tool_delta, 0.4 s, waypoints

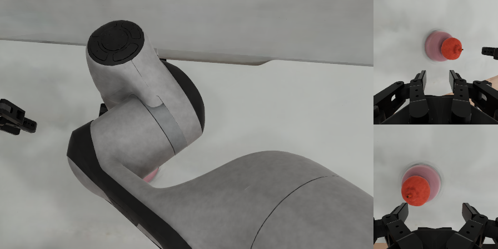R -86 721 248, -1 100 0, 100 1 -8, 85. L -313 676 240, 50 87 -4, 86 -50 -7, 38. Camera 951, 0 94 34, 100 0 0

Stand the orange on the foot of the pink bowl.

R495504499499500500501 L500500500500500500501
